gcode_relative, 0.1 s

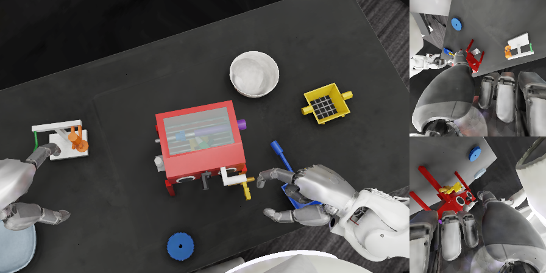R 302 -109 160, 20 80 -56, -98 19 -8, 41, tips -53 -70 200, -50 -118 200, -24 -75 100, -4 -78 94, 14 -85 84. L 440 250 280, -2 -21 -98, 99 -11 0, 96, tips -63 45 199, -65 159 197, -22 76 100, -2 78 94, 15 87 84. Camera 225 53 964, 29 -11 -95, -37 -93 0

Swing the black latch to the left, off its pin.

T1 G91 G1 X-0.8 Y1.0 Z7.7 A-5.7 B-4.3 C5.9 S40.4
